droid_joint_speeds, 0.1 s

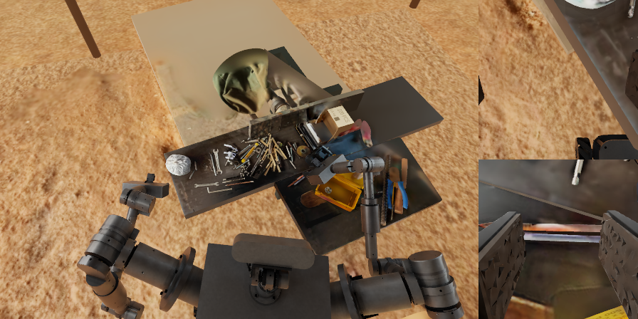R joints 122 -101 -76 -95 30 95 -30, 520 -182 84, 35 42 -84, 74 -67 -3, 37. L joints 94 111 -86 -137 6 94 -13, 365 447 119, 56 1 -83, 2 -100 0, 78. Camera -171 41 1240, 53 6 -85, 11 -99 0

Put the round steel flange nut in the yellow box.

[0.62, 0.10, -0.52, 0.94, 0.45, -0.73, -0.01, 0.53, 0.00, 0.00, 0.00, 0.00, 0.00, 0.00, 0.00, 0.00]
